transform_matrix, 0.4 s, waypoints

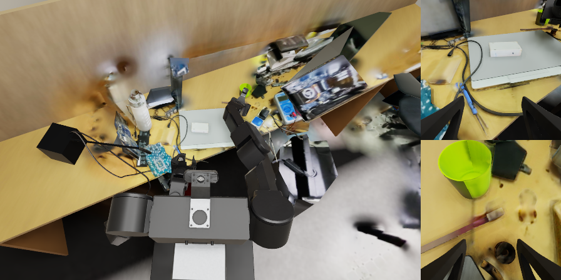R 693 -198 39, 61 -33 -72, -48 -88 0, 60. L 358 87 80, 93 -11 -35, -12 -99 -1, 67. Camera -149 -18 1205, 47 -1 -88, 2 -100 2
right matrix: 0.630 -0.479 0.612 0.693 -0.347 -0.878 -0.330 -0.198 0.695 -0.004 -0.719 0.039; gripper: 0.060
left matrix: 0.347 -0.118 0.931 0.358 -0.052 -0.993 -0.106 0.087 0.937 -0.011 -0.350 0.080; gripper: 0.067

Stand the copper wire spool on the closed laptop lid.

right matrix: 0.592 -0.531 0.606 0.691 -0.369 -0.847 -0.382 -0.229 0.717 0.002 -0.697 0.030
left matrix: 0.285 -0.198 0.938 0.261 -0.061 -0.980 -0.189 0.130 0.957 -0.003 -0.292 0.095; gripper: 0.068
